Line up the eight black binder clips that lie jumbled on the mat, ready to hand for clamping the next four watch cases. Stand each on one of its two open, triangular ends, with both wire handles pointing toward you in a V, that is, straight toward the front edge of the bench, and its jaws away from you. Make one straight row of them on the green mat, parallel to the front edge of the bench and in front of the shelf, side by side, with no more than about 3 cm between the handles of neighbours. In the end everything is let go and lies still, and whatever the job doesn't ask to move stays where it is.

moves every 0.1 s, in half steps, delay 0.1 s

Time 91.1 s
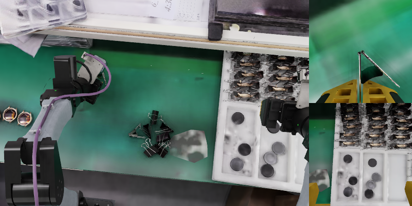C575 R579688299505586550600499491093 L457755339528582551586502450002

L499490508
L498496504
L498496502
hold
L500502500
L502506498498500500498
L502512498
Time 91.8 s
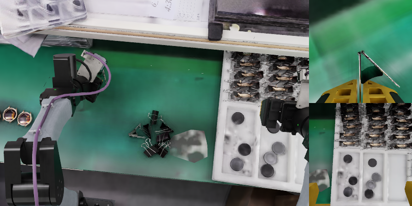C575 R579688299505586550600499491093 L457754340528581552586502449002

L502518496494500501498
L502524496492500499498
L502528496492500499498
L502526498492500499498
L502522498492500501498
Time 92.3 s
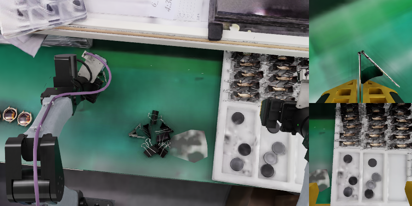C575 R579688299505586550600499491093 L457757339528582549586500449002

L502520500494500501498
L502522500494500501498
L502520498494500501498
L502520498494500501498
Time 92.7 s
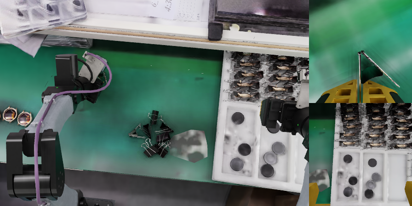C575 R579688299505586550600499491093 L457759339529583547586499449002

L502520500494500501498
L502520498494500501498
L500500500500500500498
L500500500
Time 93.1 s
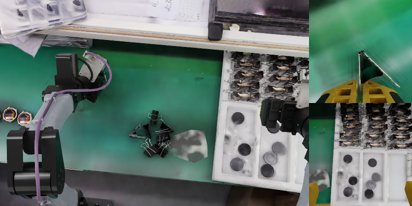C575 R579688299505586550600499491093 L457759340529583547586499449002

hold
hold
L500498498500500500534
L498496496500500500534
L495486491504498500522
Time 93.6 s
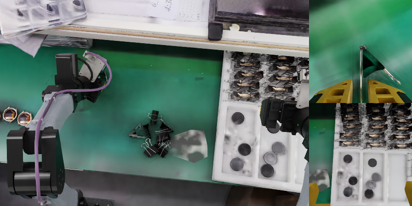C575 R579688299505586550600499491093 L457759340529583547586499449034

L490474485506498501500
L485456476512496501500
L482444464516494500500
L487460441504510514500
